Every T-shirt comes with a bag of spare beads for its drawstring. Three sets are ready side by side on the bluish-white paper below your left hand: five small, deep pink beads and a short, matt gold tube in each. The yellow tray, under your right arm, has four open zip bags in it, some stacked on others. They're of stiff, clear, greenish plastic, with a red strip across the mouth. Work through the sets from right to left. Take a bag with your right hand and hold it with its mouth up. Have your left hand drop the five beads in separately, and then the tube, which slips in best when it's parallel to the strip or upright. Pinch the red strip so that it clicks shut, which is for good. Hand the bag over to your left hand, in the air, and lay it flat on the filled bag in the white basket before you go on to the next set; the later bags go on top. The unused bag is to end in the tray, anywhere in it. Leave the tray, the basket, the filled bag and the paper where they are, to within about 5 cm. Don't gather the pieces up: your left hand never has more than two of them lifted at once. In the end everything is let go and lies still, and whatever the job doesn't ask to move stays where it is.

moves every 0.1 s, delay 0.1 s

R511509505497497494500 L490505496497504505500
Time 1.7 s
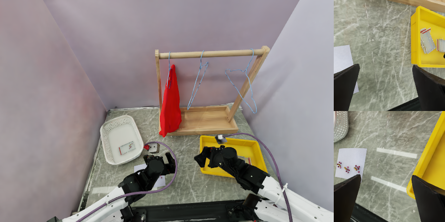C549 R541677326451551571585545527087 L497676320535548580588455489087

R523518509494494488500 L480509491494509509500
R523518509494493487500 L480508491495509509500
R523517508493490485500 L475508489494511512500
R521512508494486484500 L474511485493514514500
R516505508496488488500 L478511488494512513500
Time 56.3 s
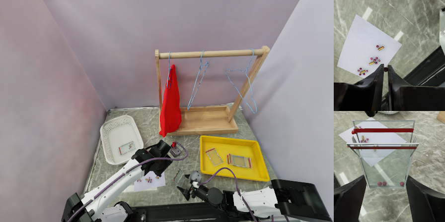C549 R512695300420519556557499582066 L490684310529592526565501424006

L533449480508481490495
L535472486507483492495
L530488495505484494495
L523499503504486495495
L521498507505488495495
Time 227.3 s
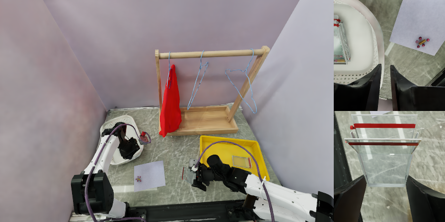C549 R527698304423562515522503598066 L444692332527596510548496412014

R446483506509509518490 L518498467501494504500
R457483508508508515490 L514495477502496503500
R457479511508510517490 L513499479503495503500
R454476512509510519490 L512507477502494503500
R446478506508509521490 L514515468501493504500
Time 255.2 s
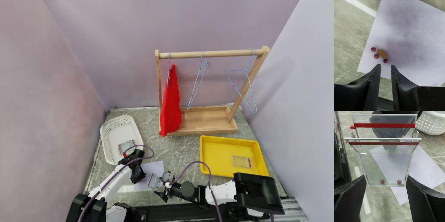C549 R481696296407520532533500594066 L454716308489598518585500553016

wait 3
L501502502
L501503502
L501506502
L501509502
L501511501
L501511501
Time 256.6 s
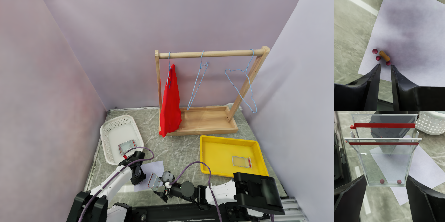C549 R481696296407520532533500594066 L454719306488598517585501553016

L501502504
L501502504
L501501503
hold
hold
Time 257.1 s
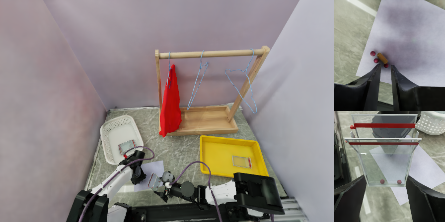C549 R481696296407520532533500594066 L454720307489598518585500553016

hold
hold
hold
L500500499499500500484
L500500499499500500484
L500500499499500500492
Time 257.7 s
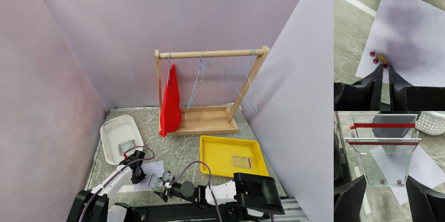C549 R481696296407520532533500594066 L454720307489598518585500553007

L500500500500500500495
L500500500500500500495
L500500499500500500495
L501476499502506501495
L502453499504512502495
L504434500508519503495
L505425500511523504495
L502430492509526506495
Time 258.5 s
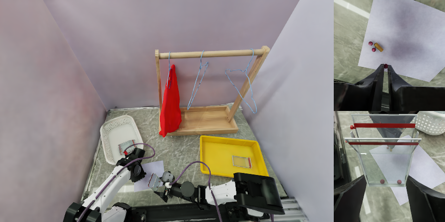C549 R481696296407520532533500594066 L456707309491596526589496545006

L499435486506526508495
L499437486506527508495
L501437488507527507495
L505441487508527506495
L508445486509527505495
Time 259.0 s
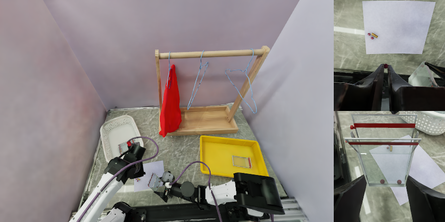C549 R481696296407520532533500594066 L460682308498591541599496515006

L517460482510527504495
L522472480510525503495
L519483483508519503495
L517490488507513501495
L515493494507508500495
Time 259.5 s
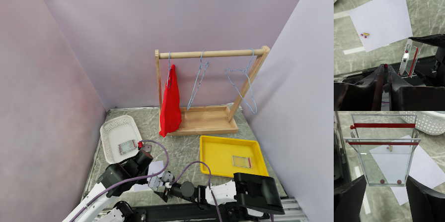C549 R481696296407520532533500594066 L469671300510587548598499481006

L515495496507506498495
L515497497507505498495
L512498499506503497495
L508498502505500497495
L508498503505500497495
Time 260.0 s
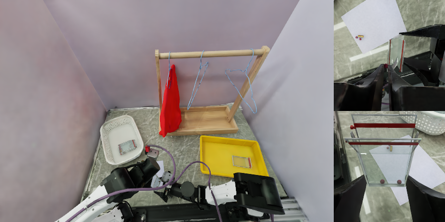C549 R481696296407520532533500594066 L475671297514586550595502470006

L509498503505500497495
L510499502505502497495
L511500501505502496495
L510500502505502496495
L508499503505500496495
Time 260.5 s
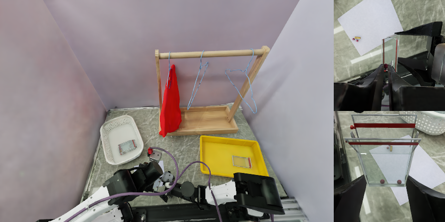C549 R481696296407520532533500594066 L477672296516585551594502467006

L506496505504500496495
L504496505504499497495
L504496505503499497495
L503496505503499497495
L503496505503499497495
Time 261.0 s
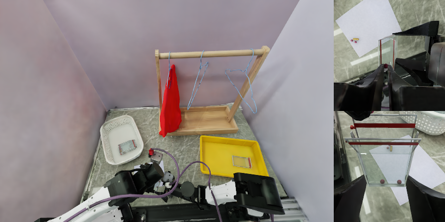C549 R481696296407520532533500594066 L478672296517584552594502466006

L503496504503499497495
L501497503
L500499502
hold
hold
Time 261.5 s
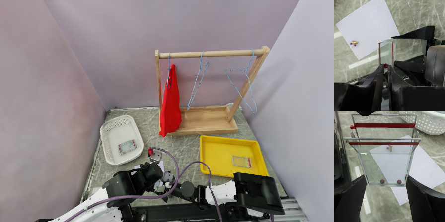C549 R481696296407520532533500594066 L479671297519582554594500467006

hold
hold
L500495500500500501520
L500489500500500501520
L486489507497492501518
L472488513495485501500
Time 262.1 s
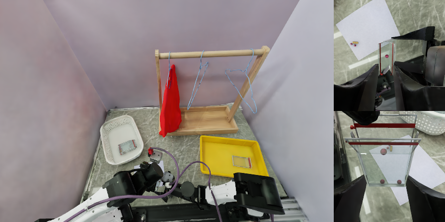C549 R481696296407520532533500594066 L479671297519582554595500467024

L471492511495486502500
L469496507493486502500
L469498505492486502500
L465502508491481501500
L464505510490479500500
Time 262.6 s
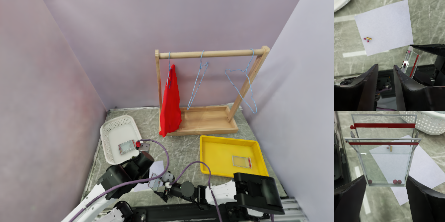C549 R481696296407520532533500594066 L466670304503584554600500494025

L470511507489481499500
L474515506489481499500
L479522503489481498500
L482529502489480497500
L486535502490478496500
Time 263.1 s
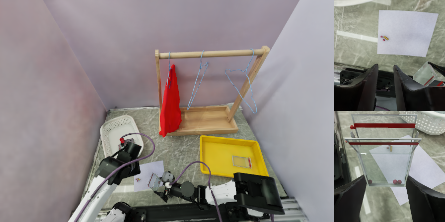C549 R481696296407520532533500594066 L453674308487589544597502526025

L489538504491477494500
L494541505493476493500
L497543505494475493500
L501530504497482494500
L502531505497481493500
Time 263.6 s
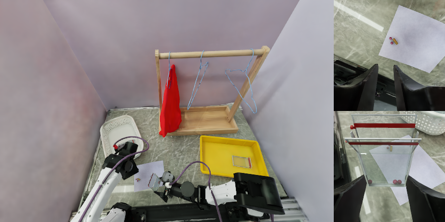C549 R481696296407520532533500594066 L447690308478594528585504553025

L501533506498479493500
L501529504497483494500
L501531502496482493500
L502527504498483493500
L501529503498483493500
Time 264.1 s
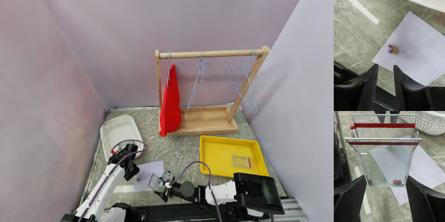C549 R481696296407520532533500594066 L445702309477595520571503570025

L501527501497485494500
L502522502498487494500
L503517502498489494500
L503515501498490495500
L503513499498492495500
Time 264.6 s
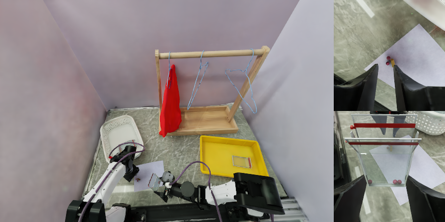C549 R481696296407520532533500594066 L444711310477596514558502582025

L503509498498495496500
L503508497498495496500
L503508497497495496500
L503511496496495496500
L502511495496495496500
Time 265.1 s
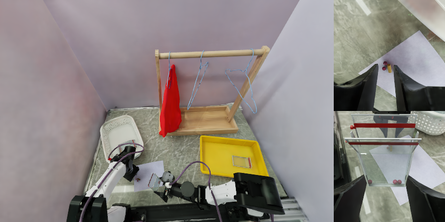C549 R481696296407520532533500594066 L444714311478597514552500585025

L503508495496496496500
L503504495497498497500
L504502495497499497500
L504502494497499497500
L503502494497499497500
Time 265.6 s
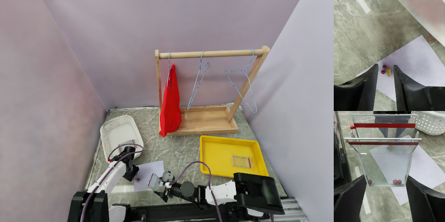C549 R481696296407520532533500594066 L443716312479597512549500587025

L503502493497500497500
L503502493497500498500
L502501494497500499500
L501501495
L500500496
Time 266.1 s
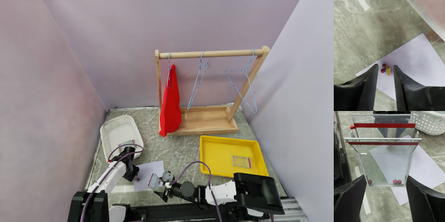C549 R481696296407520532533500594066 L444717311481597512548499587025

L500500498
hold
hold
hold
hold
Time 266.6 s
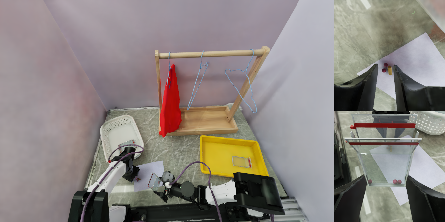C549 R481696296407520532533500594066 L444717310481598510548500588025

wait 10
L500500501500493500500
L499502501500485500500
L499505501500486500500
L499507501500490500500
L498507499501495501500
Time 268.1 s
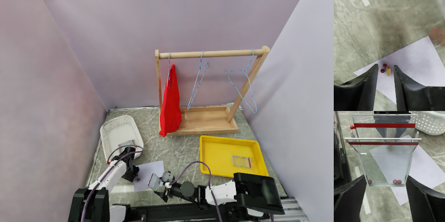C549 R481696296407520532533500594066 L445718310481598507540501592025

L498508498501497501500
L497507497
L498506496
L498505497
L498505497
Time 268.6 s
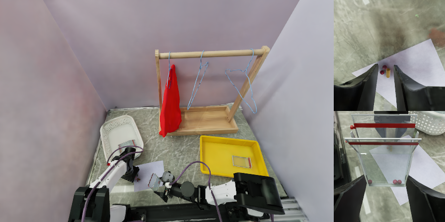C549 R481696296407520532533500594066 L445719310481598507537501593025

L497505497
L497505497
L498504497
L498501499
hold
